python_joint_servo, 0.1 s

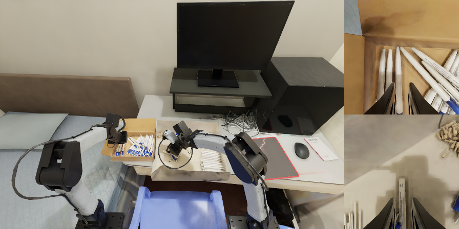R joints 41 118 80 -18 -20 -13, 343 42 44, 17 60 -78, 88 -45 -16, 23. L joints -2 99 63 -29 -2 -7, 396 322 56, 42 1 -91, 8 -100 2, 18. Camera -105 -14 791, 70 4 -72, 3 -100 -3
right.servo_j([0.714, 2.067, 1.396, -0.309, -0.354, -0.220])
right.gripper.move(0.023)
left.servo_j([-0.039, 1.729, 1.100, -0.512, -0.031, -0.122])
left.gripper.move(0.018)

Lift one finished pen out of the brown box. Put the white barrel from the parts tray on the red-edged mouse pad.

right.servo_j([0.721, 2.077, 1.396, -0.281, -0.363, -0.225])
left.servo_j([-0.042, 1.742, 1.103, -0.511, -0.044, -0.129])
